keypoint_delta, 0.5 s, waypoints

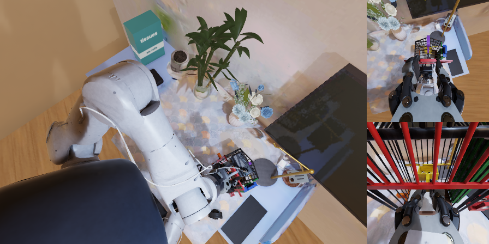R 230 924 89, 90 7 44, 44 0 -90, 8. L 179 674 64, 66 67 34, 45 0 -89, 36. Camera 1020, 0 93 36, 100 0 0

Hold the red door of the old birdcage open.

R500500500490500520510500480 L499499501496501505505502490
